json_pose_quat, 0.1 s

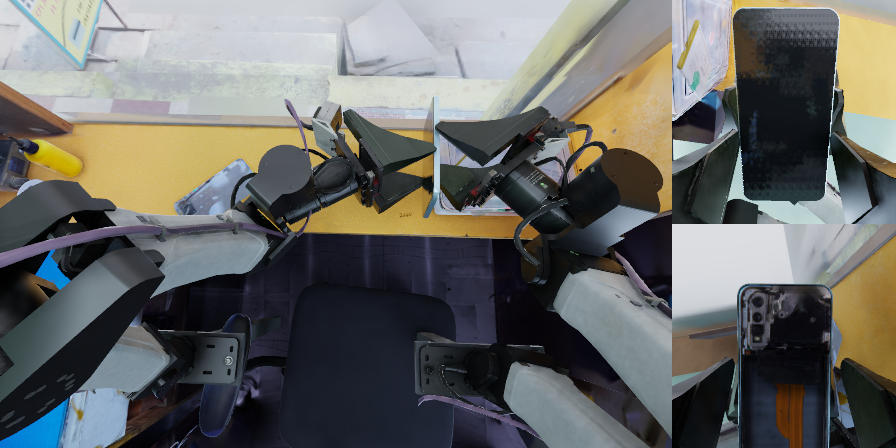R 314 -152 163, 75 63 -19, -18 -7 -98, 87. L 288 -117 166, 50 -87 -4, 18 6 98, 75. Camera 108 -19 578, 22 3 -97, 4 -100 -2
{"right": {"position": [0.314, -0.152, 0.163], "rotation": [0.586, -0.689, 0.345, -0.252], "gripper": 0.087}, "left": {"position": [0.288, -0.117, 0.166], "rotation": [0.685, 0.675, 0.251, 0.113], "gripper": 0.075}}

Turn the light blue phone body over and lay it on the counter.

{"right": {"position": [0.314, -0.151, 0.163], "rotation": [0.587, -0.689, 0.344, -0.251], "gripper": 0.083}, "left": {"gripper": 0.034}}
